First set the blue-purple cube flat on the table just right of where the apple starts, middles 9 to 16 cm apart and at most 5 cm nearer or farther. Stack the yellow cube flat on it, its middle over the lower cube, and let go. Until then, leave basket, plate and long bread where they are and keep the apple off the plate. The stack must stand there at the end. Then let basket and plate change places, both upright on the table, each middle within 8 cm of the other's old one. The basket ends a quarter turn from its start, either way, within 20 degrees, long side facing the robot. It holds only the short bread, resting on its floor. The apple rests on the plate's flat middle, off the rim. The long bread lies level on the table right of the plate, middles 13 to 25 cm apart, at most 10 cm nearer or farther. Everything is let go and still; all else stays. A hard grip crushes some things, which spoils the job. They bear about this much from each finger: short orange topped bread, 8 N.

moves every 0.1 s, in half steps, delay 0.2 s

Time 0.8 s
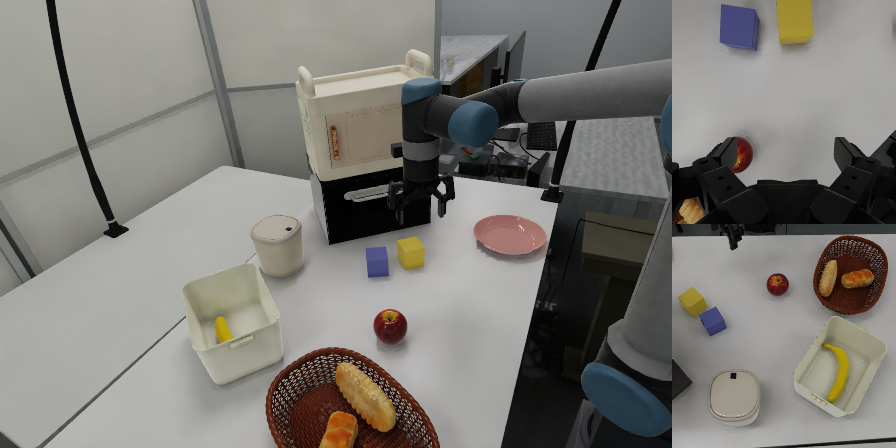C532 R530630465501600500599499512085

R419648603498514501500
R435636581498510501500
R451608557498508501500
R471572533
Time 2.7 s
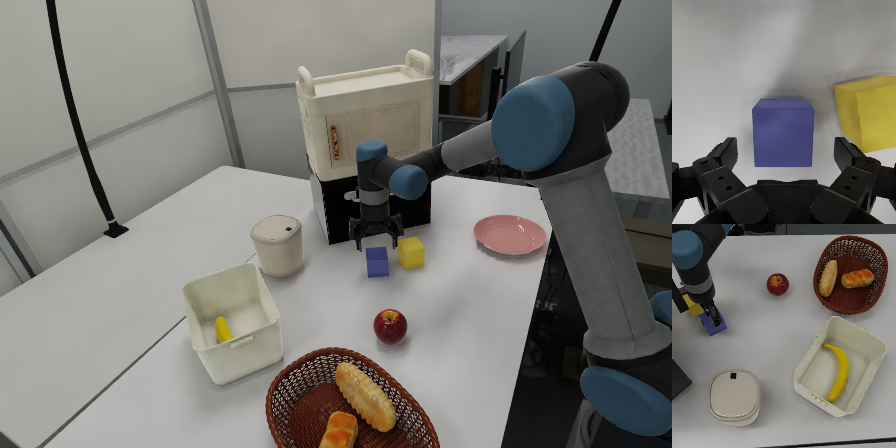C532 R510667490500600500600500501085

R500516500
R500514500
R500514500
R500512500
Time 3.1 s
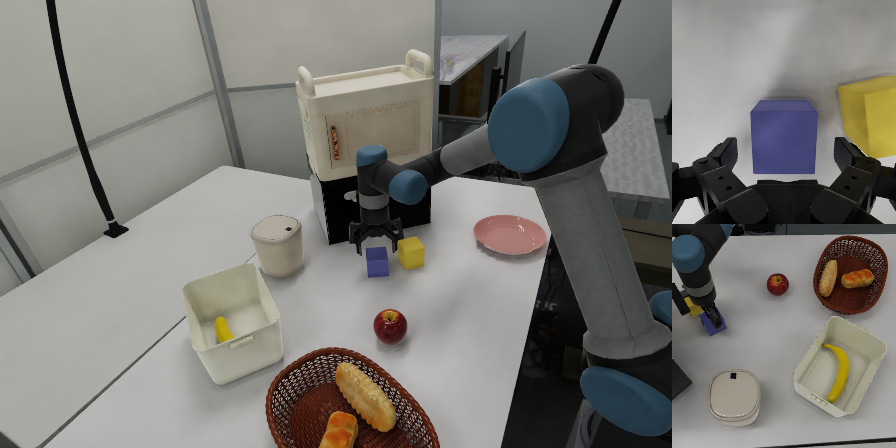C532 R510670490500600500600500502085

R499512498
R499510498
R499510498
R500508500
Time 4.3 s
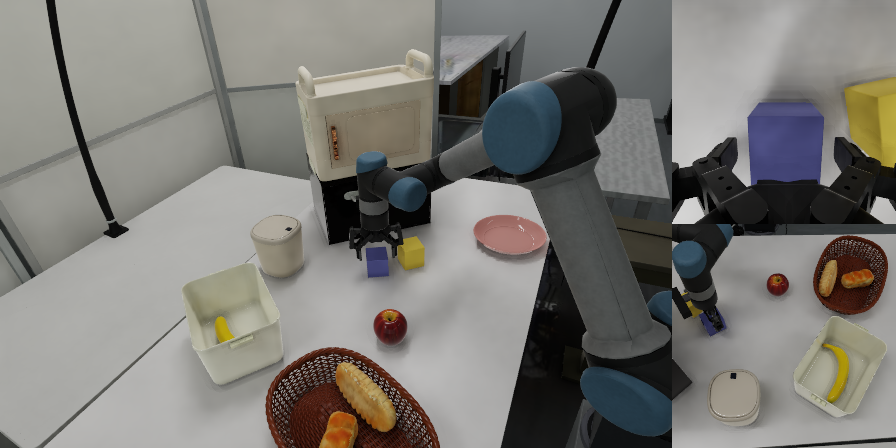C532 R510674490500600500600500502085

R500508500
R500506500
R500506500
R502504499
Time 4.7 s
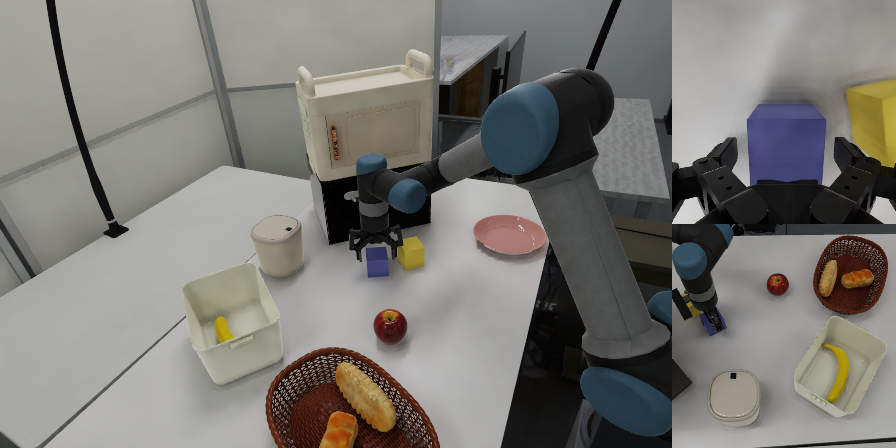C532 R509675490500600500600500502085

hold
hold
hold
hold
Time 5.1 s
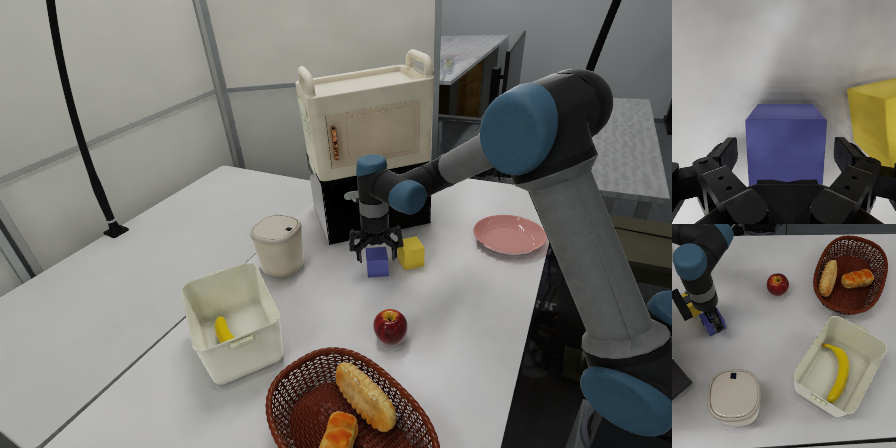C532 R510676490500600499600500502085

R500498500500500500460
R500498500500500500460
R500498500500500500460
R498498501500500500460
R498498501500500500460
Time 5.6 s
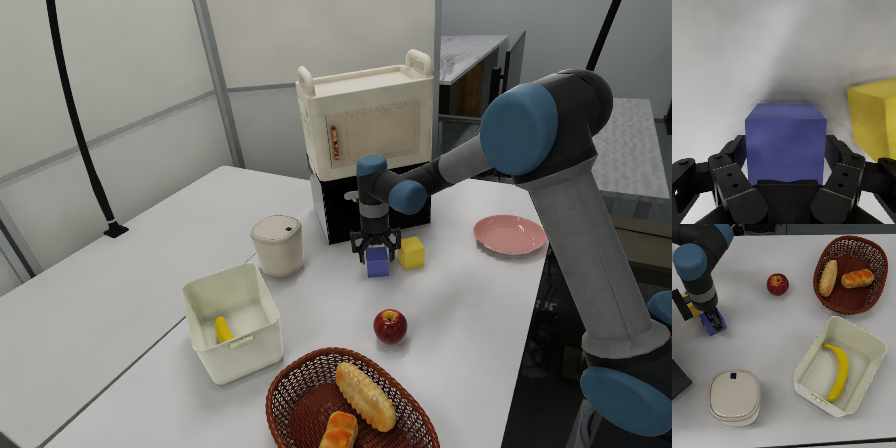C532 R510676489500600499600500502055

R498498501500500500460
R500498500500500500460
R500498500500500500460
R500488500
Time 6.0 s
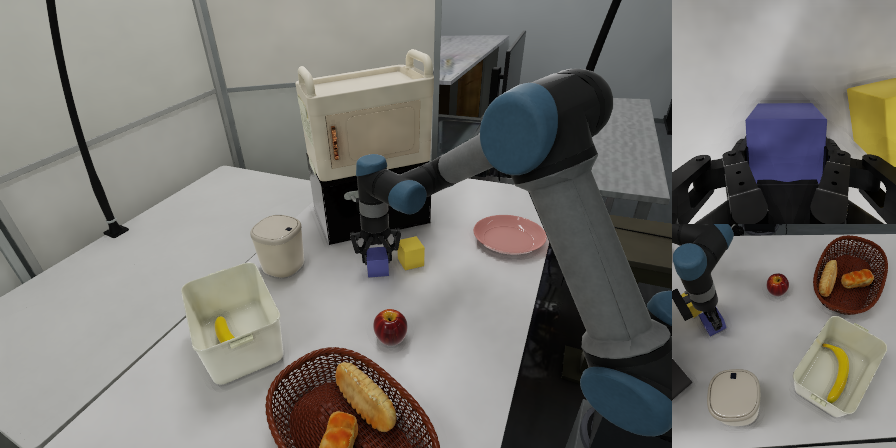C532 R510676489500600499600500501053

R500476500
R500466500
R498468501
R498480501
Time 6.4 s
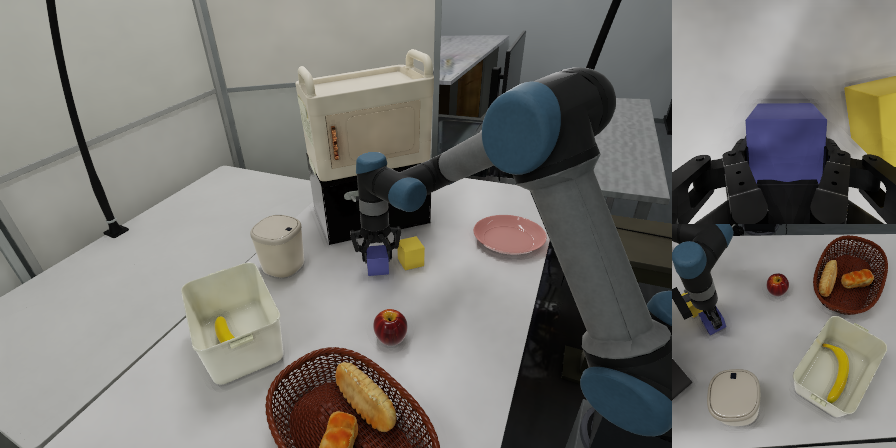C532 R510673489500600499600500501053

R498492501
hold
hold
hold
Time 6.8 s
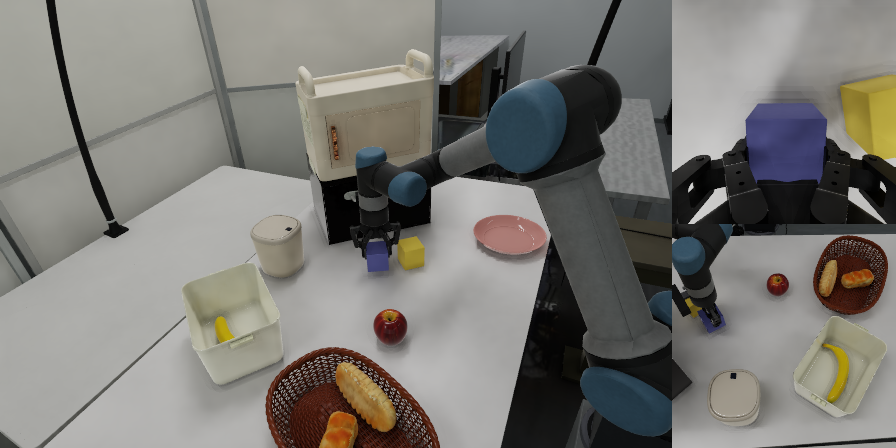C532 R510670489500600499600500501053

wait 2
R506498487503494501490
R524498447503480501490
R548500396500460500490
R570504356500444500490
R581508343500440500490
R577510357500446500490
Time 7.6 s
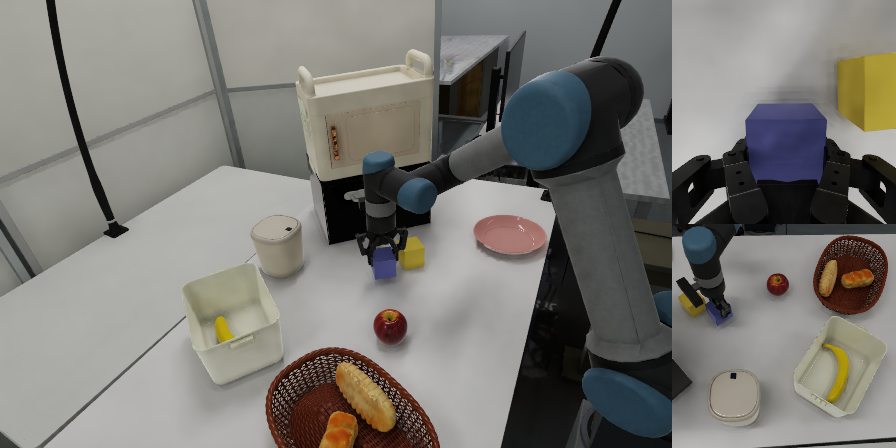C532 R517670474500600500598500522053

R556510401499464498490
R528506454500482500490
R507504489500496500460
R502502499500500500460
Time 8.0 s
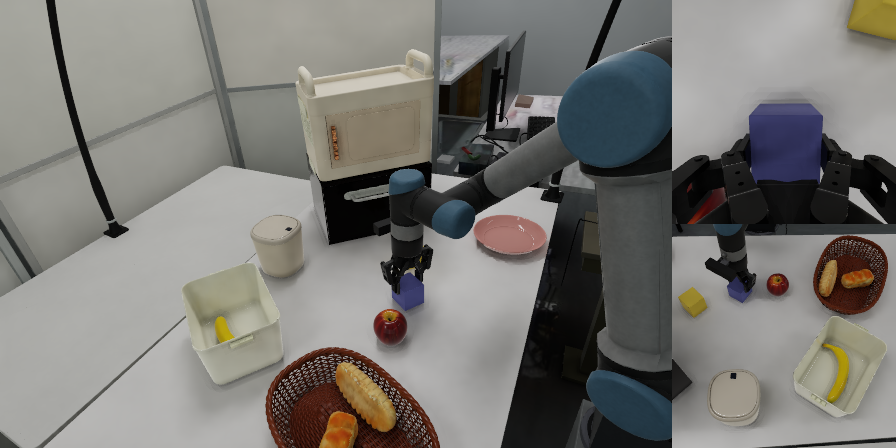C532 R527672454500600500589500546055

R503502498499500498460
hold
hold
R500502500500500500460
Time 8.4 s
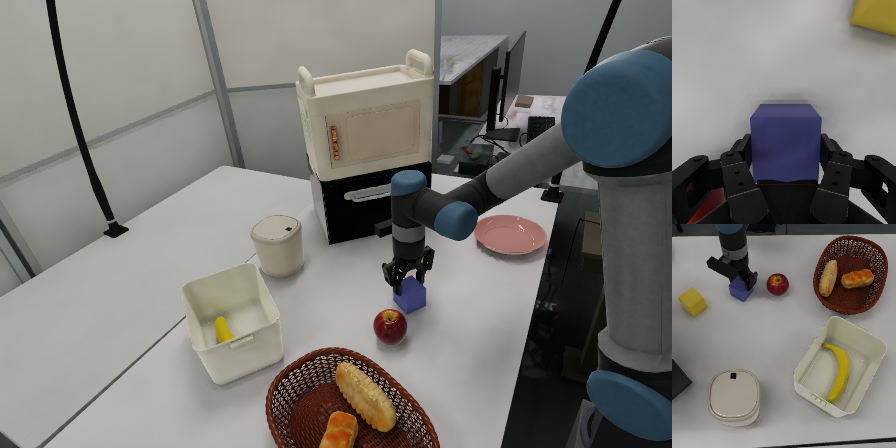C532 R527672454500600500589500546053

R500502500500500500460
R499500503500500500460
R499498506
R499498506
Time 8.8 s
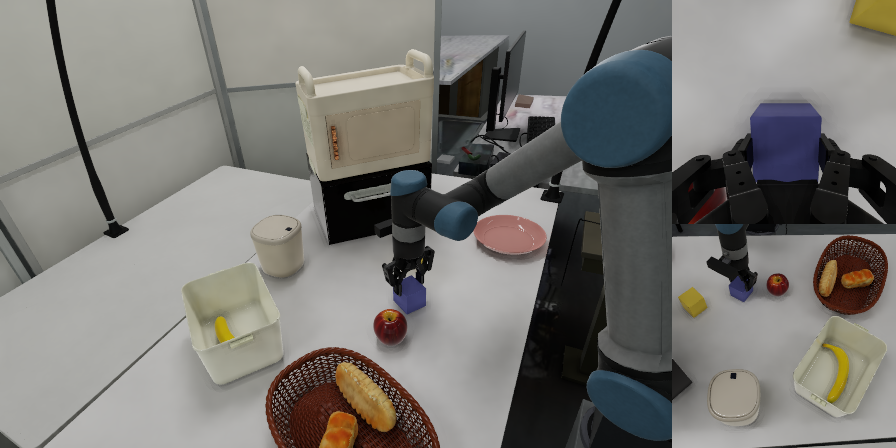C532 R527672454500600500589500546053

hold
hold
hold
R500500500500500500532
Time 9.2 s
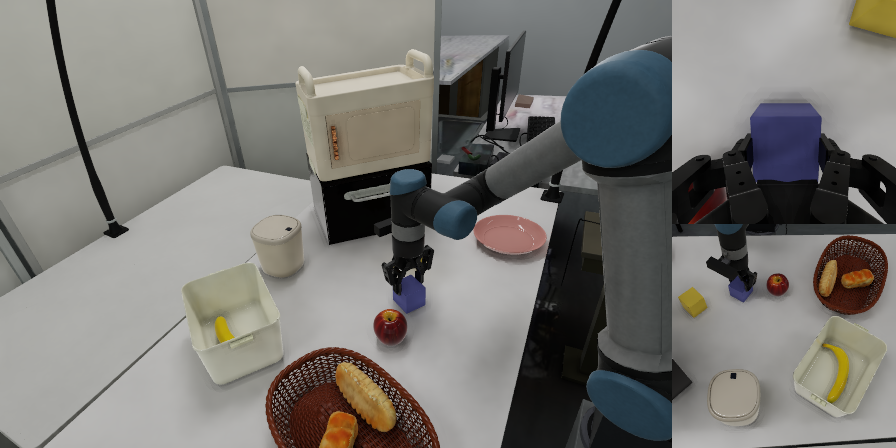C532 R527671455500600500589500546053

R500500500500500500532
R500488500500500500532
R500476500500500500525
R500466500500500500514
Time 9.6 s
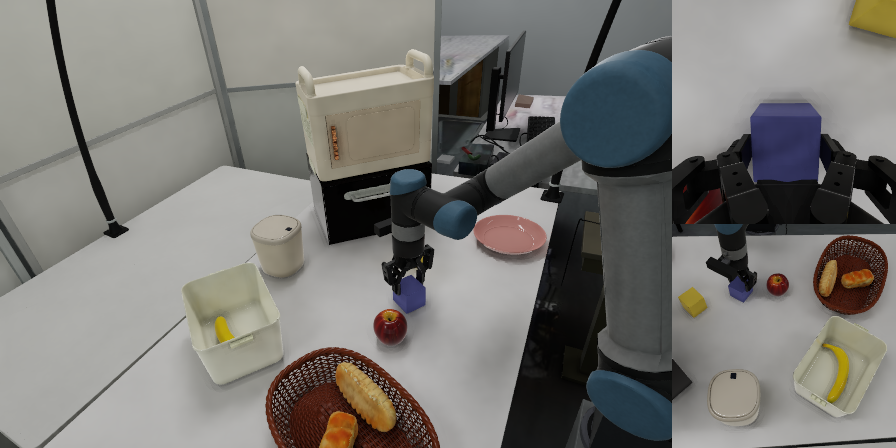C532 R527671455500600500589500546071

R500464500
R498468501
R499480503
R499490503
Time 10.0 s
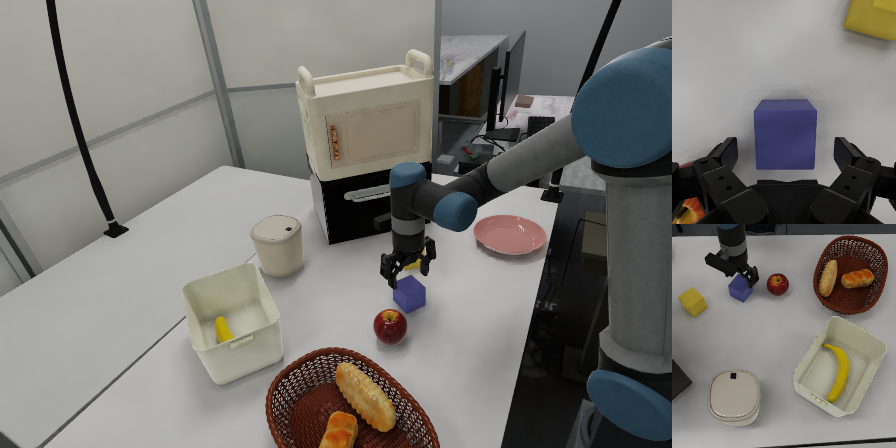C532 R527666455500600499589500546085

R498496501
R498496501
R498496501
hold
R501498551500508500500
R514504664500528500500
R540514766500544500500
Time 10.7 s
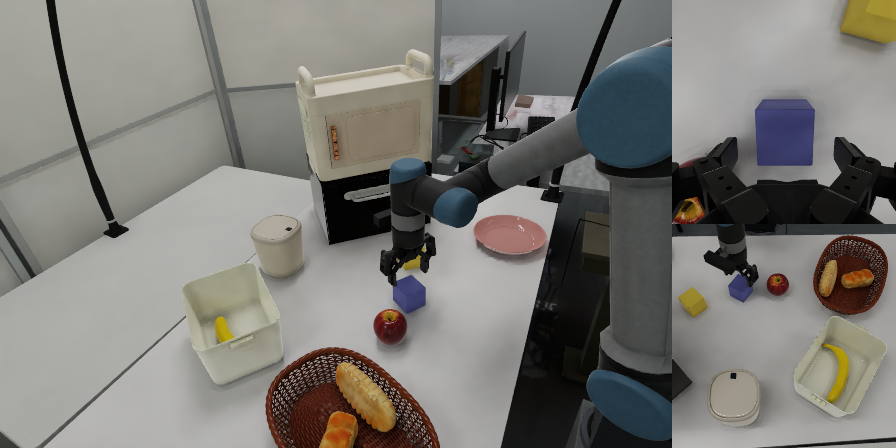C532 R527664456500600500589500546085

R537514697500534500500
R537514633500522500500
R515508547500510500500
R512506537500506500500
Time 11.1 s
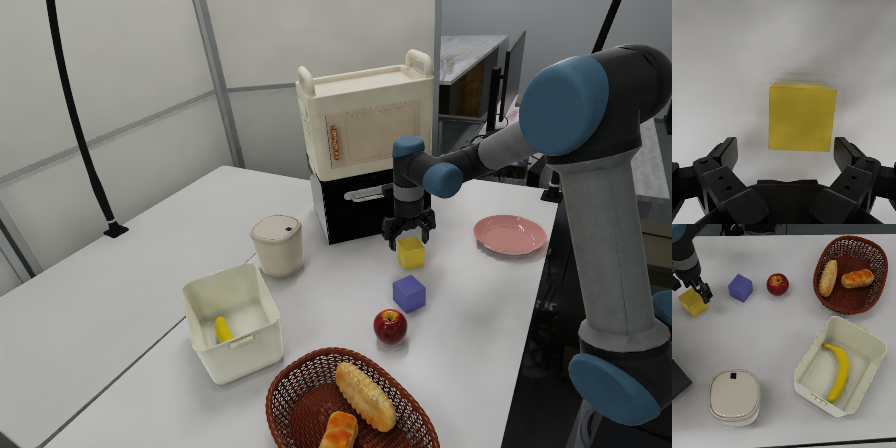C532 R532666491500600500596500527085

R502504499
hold
hold
R501508497
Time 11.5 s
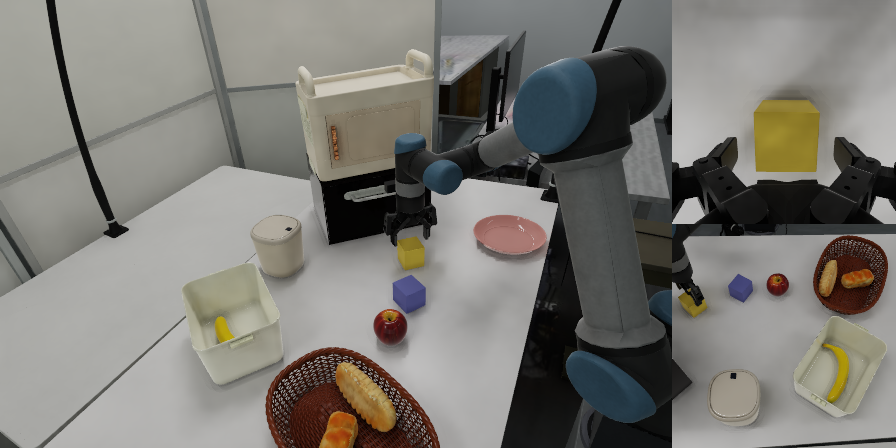C532 R534667496500600500597500524085

R501512497
R502516499
R502516499
R501516497
R501514497
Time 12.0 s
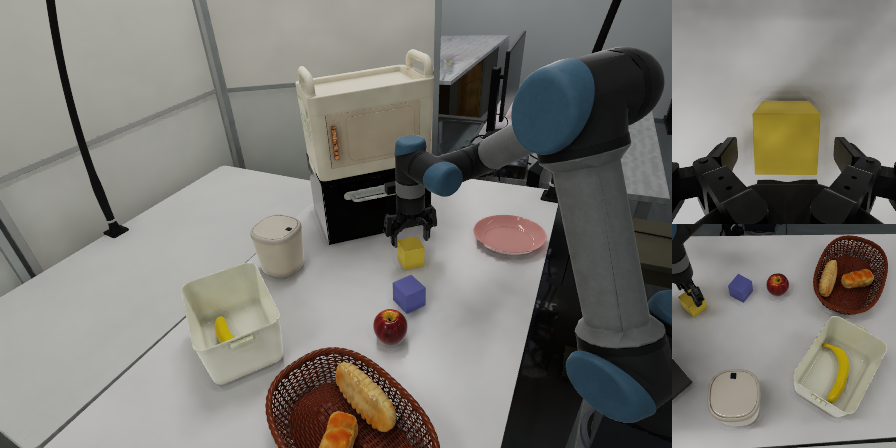C532 R534668496500600500597500524085

R501514497
R501514497
R501514497
R501512497
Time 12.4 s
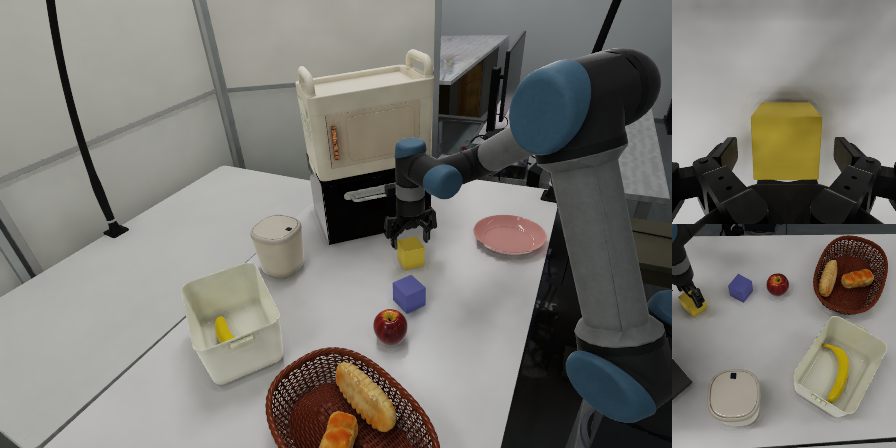C532 R534670496500600500597500524085

R502512496
R502510496
R502512496
R501510497
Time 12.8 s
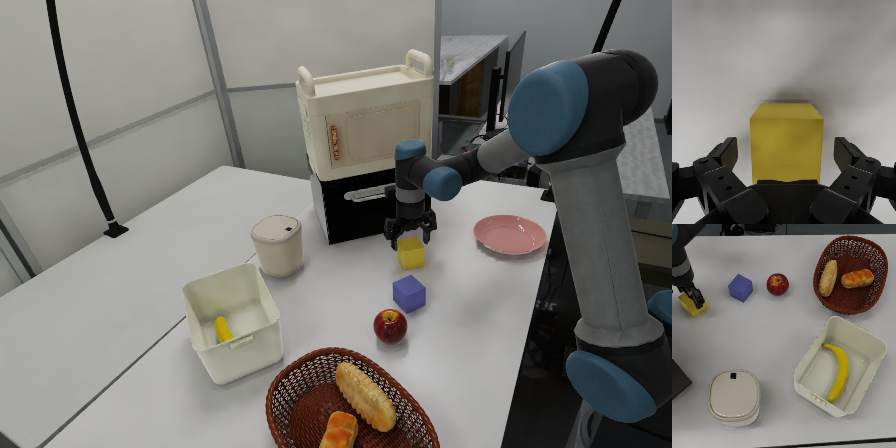C532 R534671496500600500597500524085

R501512497
R501510497
R501510497
R501510497
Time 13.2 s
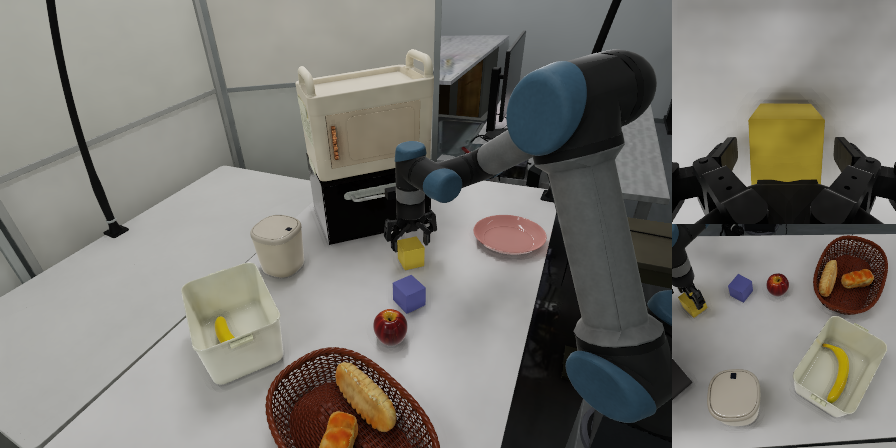C532 R534672496500600500597500524085

R501512497
R502512496
R502508496
R502506496
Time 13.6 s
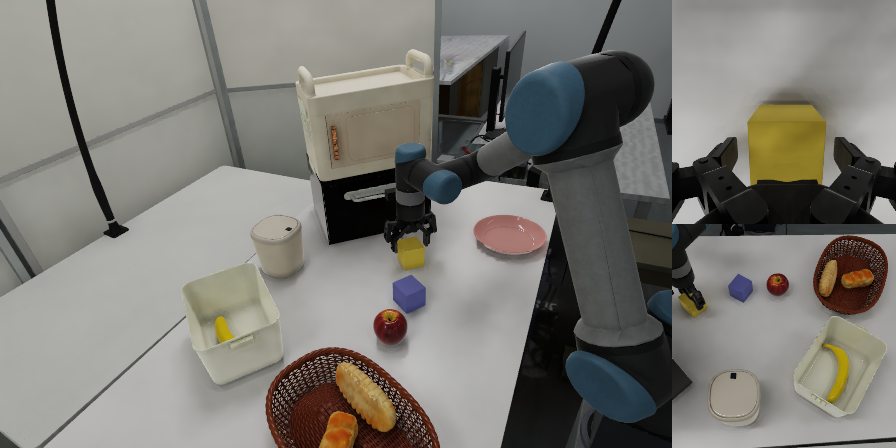C532 R534673496500600500597500524085

R501504497
R501504497
R502504499
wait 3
R500500500500502500460
R500500500500502500460
R500500500500500500460
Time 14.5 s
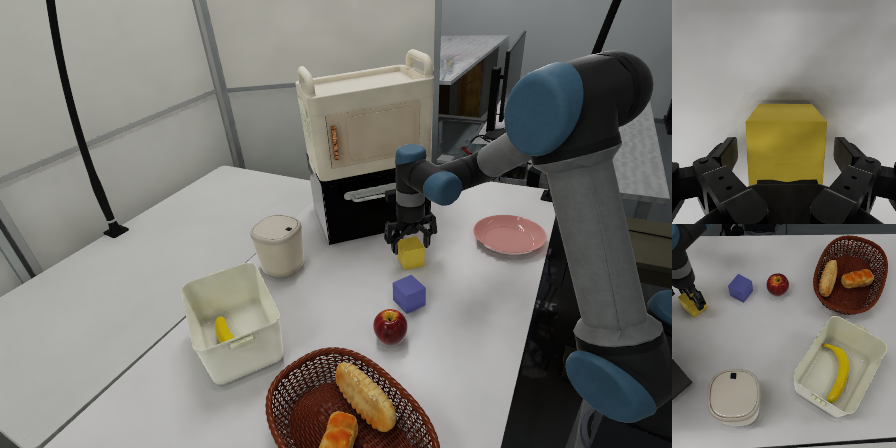C532 R534674496500600500597500524083

R500500500500500500460
R500500500500500500460
R500500500500500500460
R500500500500500500460
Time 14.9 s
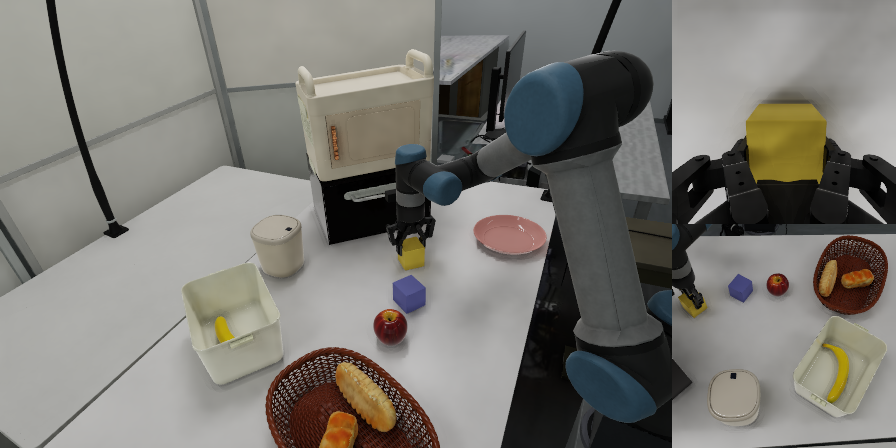C532 R534674496500600500597500523053

R500488500500500500460
R500476500
R500466500
R498462501
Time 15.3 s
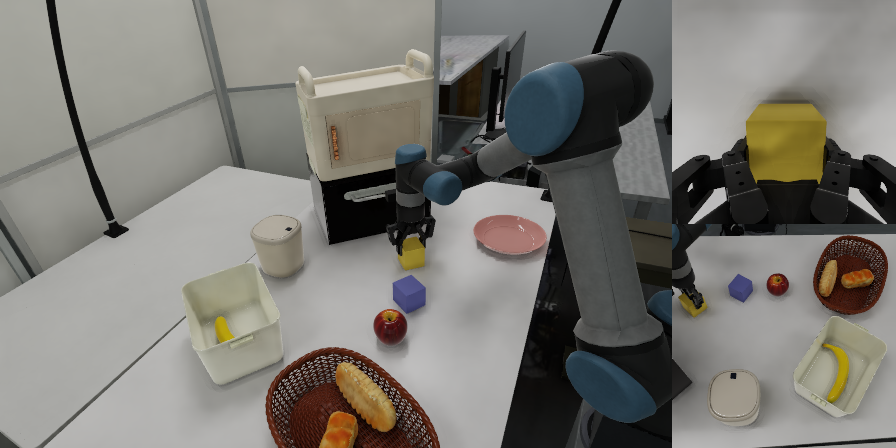C532 R534672496500600500597500524053

R499460503
R498458504
R498470504
R498482504
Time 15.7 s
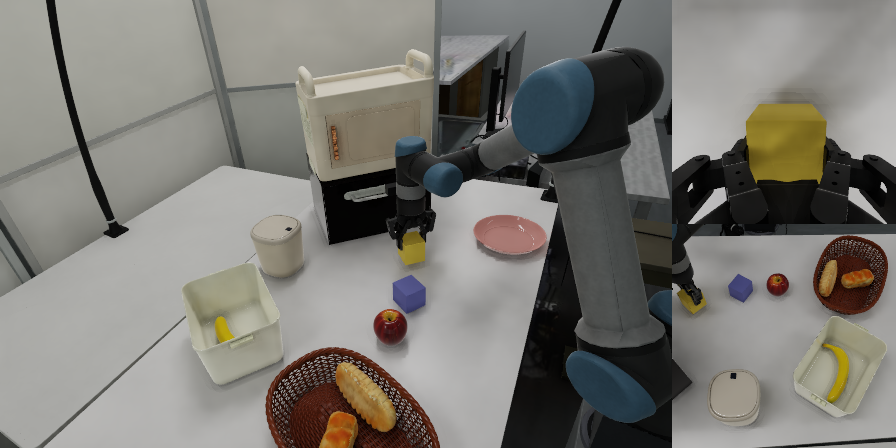C532 R535667495500600499597500524053

R498490504
R498490504
R498494501
hold
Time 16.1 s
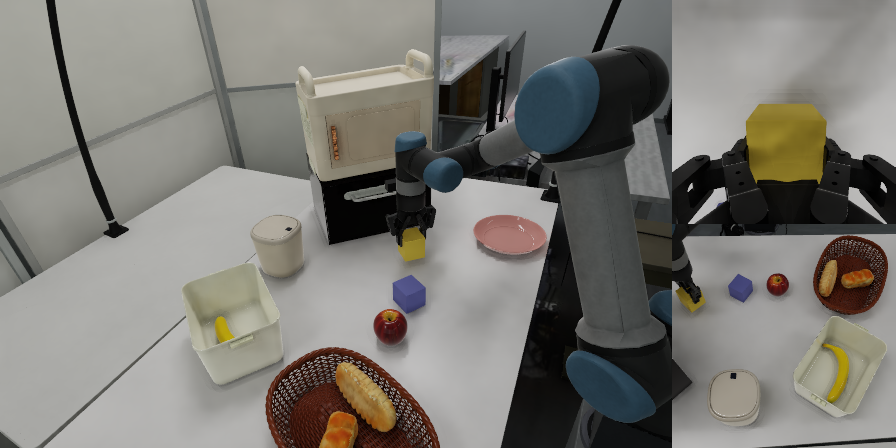C532 R534665496500600500597500524053

hold
hold
R484480449500492500490
R457442334500472500490
R448418230500456500490
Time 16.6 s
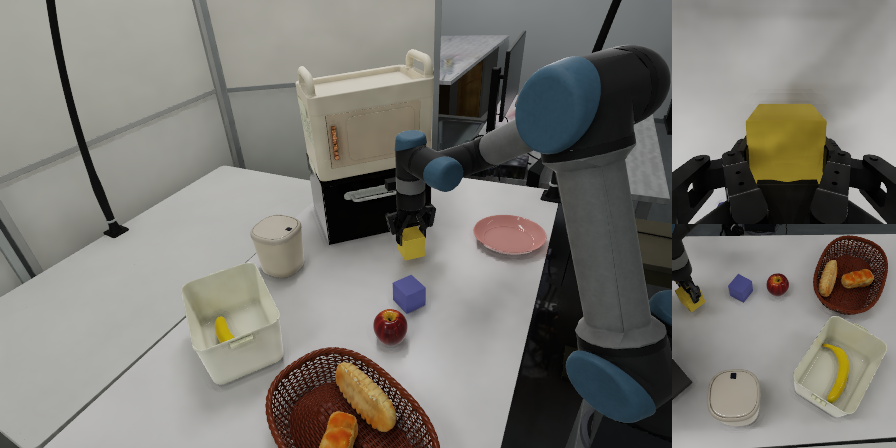C532 R534664495500600500597500524053

R467442298500466500490
R491468362500478500490
R500490448500490500490
R500494460500494500490
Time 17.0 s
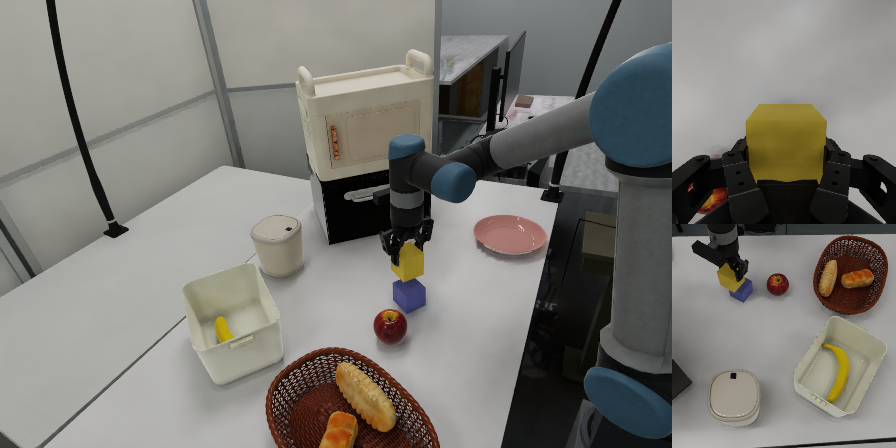C532 R527653459500600500590500543053

hold
hold
hold
hold
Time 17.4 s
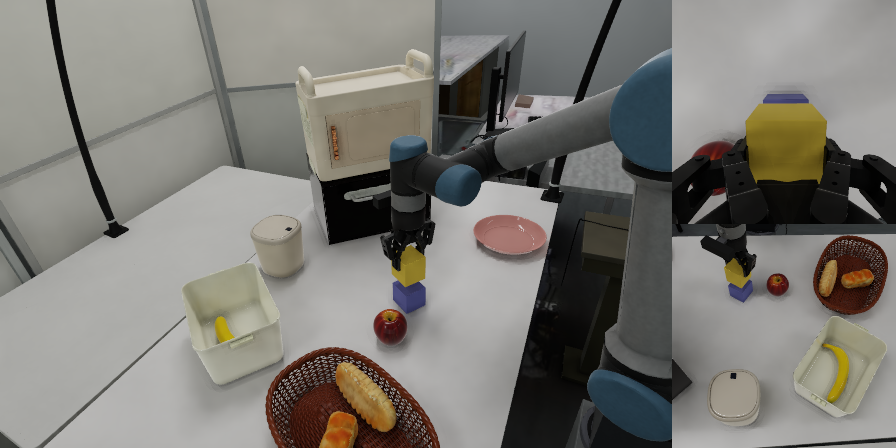C532 R527652454499600500589500546053

hold
R500508500
R500512500
R502514499
R501514497
R501514497
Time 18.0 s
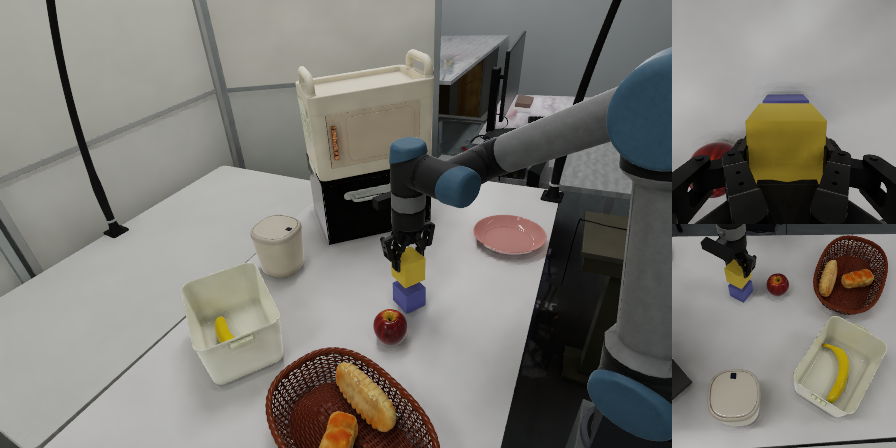C532 R527653454500600500589500546053

R500512500
R502510499
R502510499
R502510499
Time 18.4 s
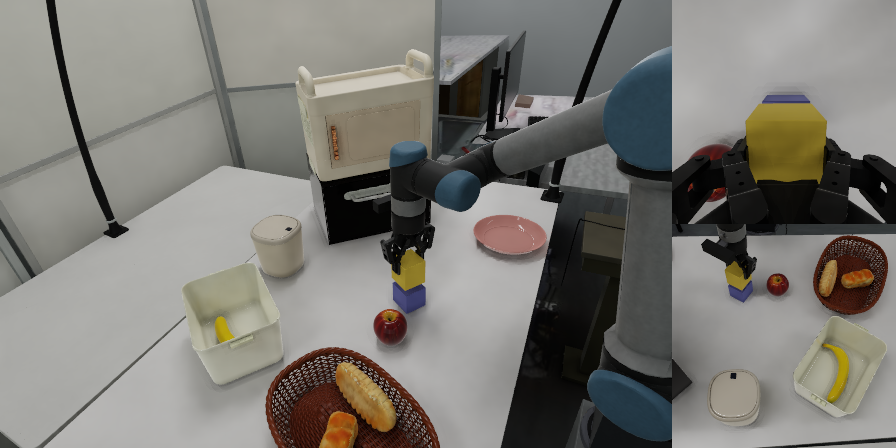C532 R527655454500600500589500546053

R500510500
R502508499
R502508499
R502508499
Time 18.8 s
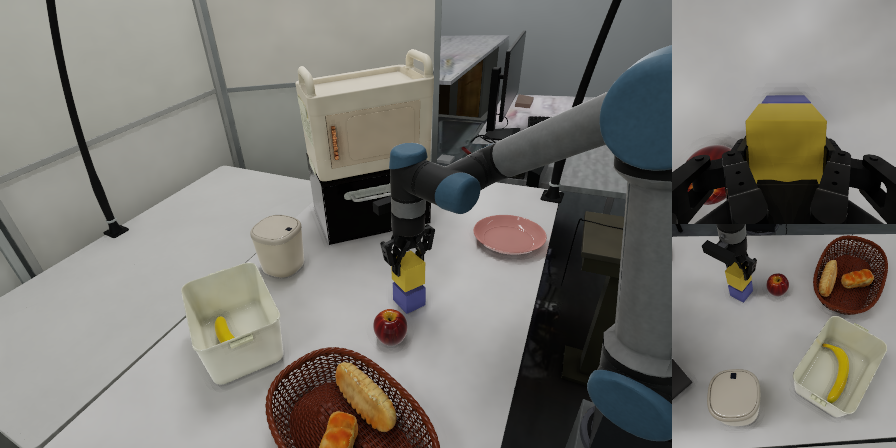C532 R527656454500600500589500546053

R500508500
R502508499
R502508499
R502510499
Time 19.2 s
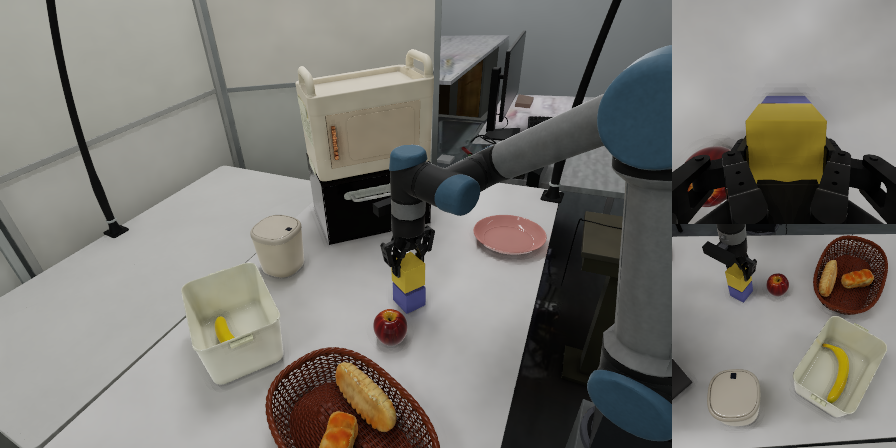C532 R527657454500600500589500546053

R502510499
R502508499
R502506499
R502504499
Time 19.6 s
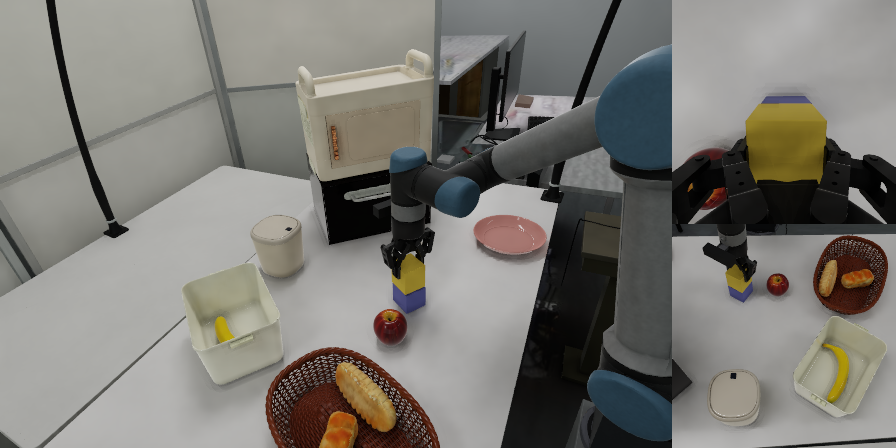C532 R527658454500600500589500546053

hold
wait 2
R500502500499500498532
R500500500499500498532
R500488500500500500532
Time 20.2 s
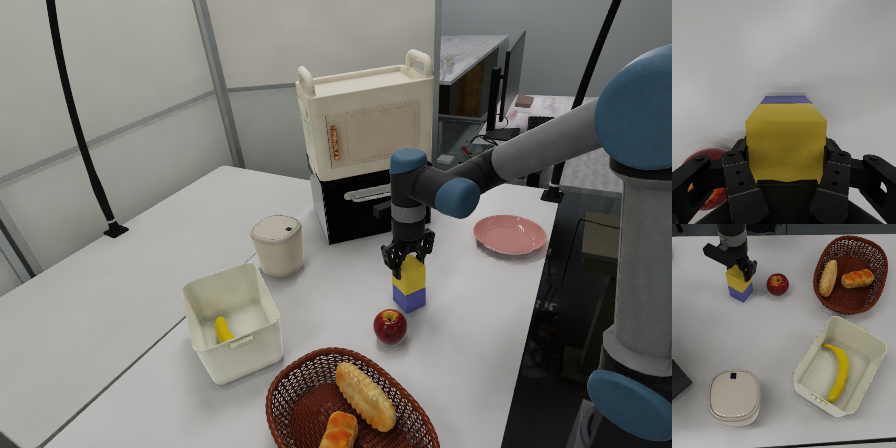C532 R527659454500600500589500546053

R500474500500500500524
R500466500500500500513
R498464501
R498468501
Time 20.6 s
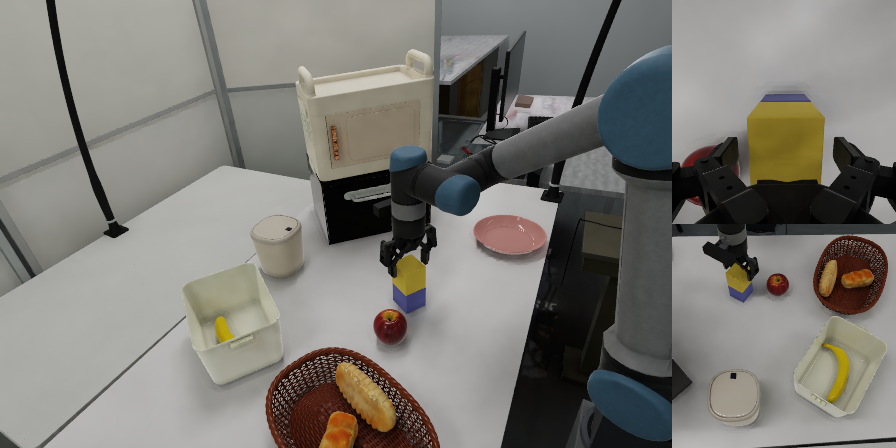C532 R527656454500600500589500546085

R497478502
R498488501
R497494502
R498494501
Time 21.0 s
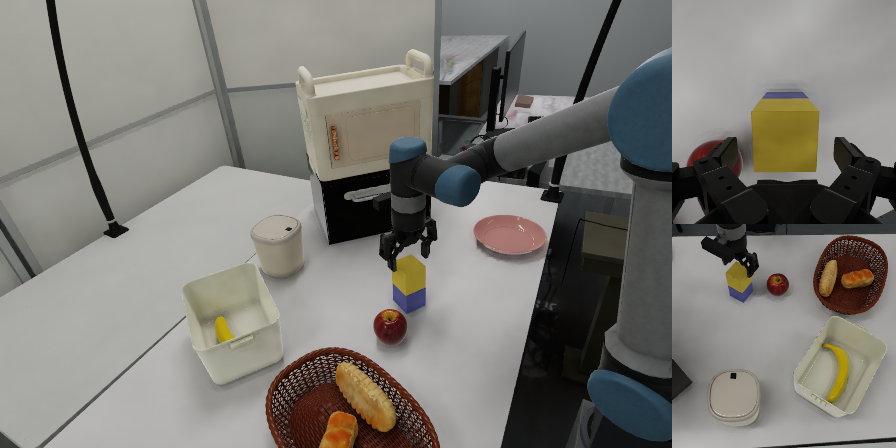C532 R527652454500600500589500546085

R498496501
R498496501
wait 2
R500486500500500500460
R500474500500500500460
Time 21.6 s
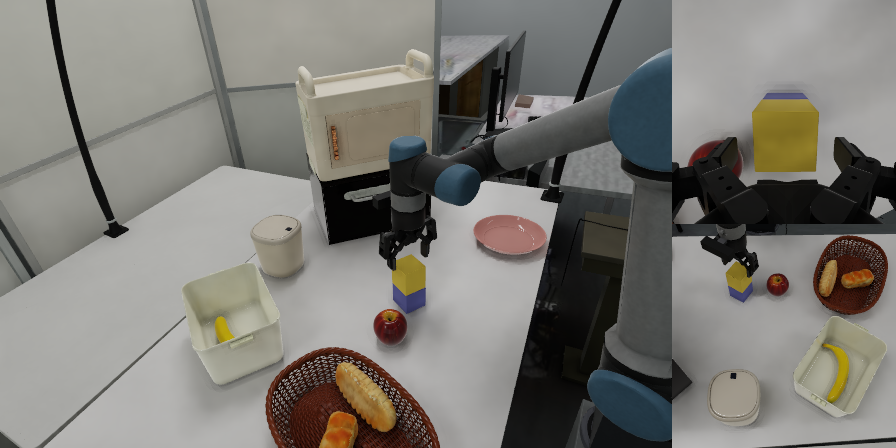C532 R527652454500600500589500546085

R500472500500500500460
R498484501500500500460
R498494501500500500466
R498498501501500502478
